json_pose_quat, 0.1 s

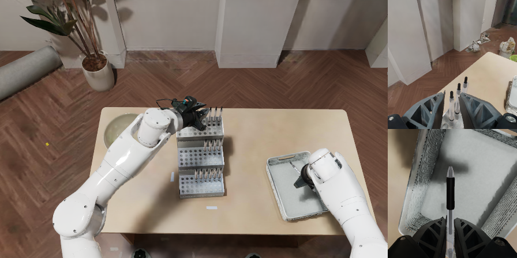R 542 -402 136, 23 -6 -97, -58 80 -19, 8. L 683 3 374, 64 -59 -49, -69 -72 -2, 16. Camera 68 8 1300, 50 2 -87, 6 -100 0
{"right": {"position": [0.542, -0.402, 0.136], "rotation": [0.099, -0.313, 0.942, -0.066], "gripper": 0.008}, "left": {"position": [0.683, 0.003, 0.374], "rotation": [0.178, 0.799, -0.326, 0.472], "gripper": 0.016}}

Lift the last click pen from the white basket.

{"right": {"position": [0.541, -0.398, 0.147], "rotation": [0.106, -0.313, 0.940, -0.083], "gripper": 0.000}, "left": {"position": [0.683, 0.004, 0.375], "rotation": [0.178, 0.800, -0.325, 0.472]}}
